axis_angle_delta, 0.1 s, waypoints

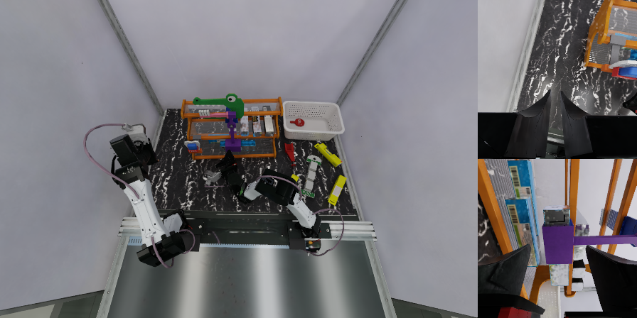R 344 90 121, 92 39 1, -2 1 100, 84. L 246 402 297, 80 18 -57, 23 -97 1, 15. Camera -152 17 975, 49 2 -87, 3 -100 -1

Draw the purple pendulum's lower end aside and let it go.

right position: 1.2 0.1 -0.1; rotation: -0.91 -0.39 0.16 0.3; gripper: 8.4
left position: 0.0 0.0 0.0; rotation: -0.10 0.09 -0.99 0.8; gripper: 1.4
